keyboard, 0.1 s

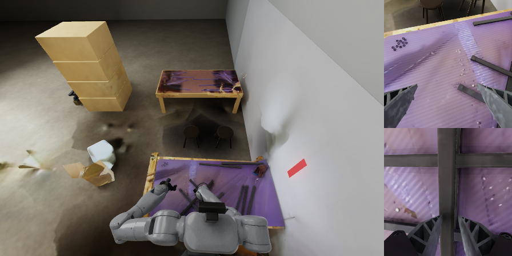R 34 1470 350, -13 99 7, 68 14 -72, 20. L -200 1309 422, 20 83 53, 95 -2 -33, 83. Camera 1539, -1 78 63, 100 1 0

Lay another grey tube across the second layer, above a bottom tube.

R> d1 w1 x20
